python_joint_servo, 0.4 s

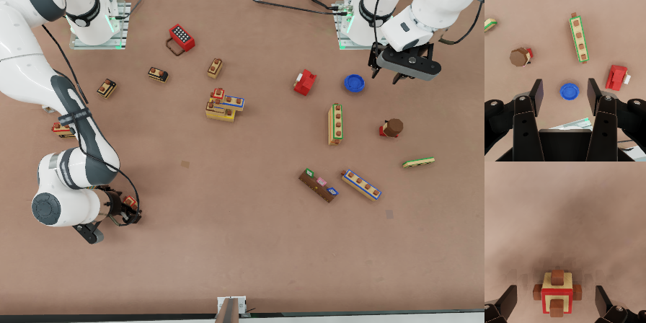R joints 5 55 10 -70 5 115 50, 678 -325 19, -21 18 -96, -67 -75 0, 88. L joints -72 -35 48 -133 27 106 -18, 414 405 332, 0 0 -100, -35 -94 -1, 52. Camera 885 16 1050, -32 2 -95, 1 100 2
right.servo_j([0.084, 0.962, 0.181, -1.229, 0.082, 2.012, 0.878])
right.gripper.move(0.088)
left.servo_j([-1.258, -0.619, 0.829, -2.320, 0.466, 1.844, -0.318])
left.gripper.move(0.052)

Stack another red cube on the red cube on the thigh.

right.servo_j([0.088, 0.942, 0.177, -1.272, 0.077, 2.051, 0.882])
